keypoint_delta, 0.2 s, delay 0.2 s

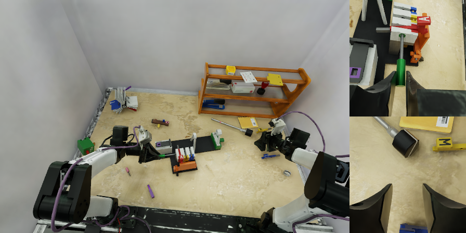R 458 764 440, -27 56 79, 96 7 28, 46. L -64 717 337, 96 26 10, 15 -21 -97, 14. Camera 819, 1 79 62, 100 -2 0

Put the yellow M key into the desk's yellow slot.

R538497533484488498490488509 L501499500499499509504494483
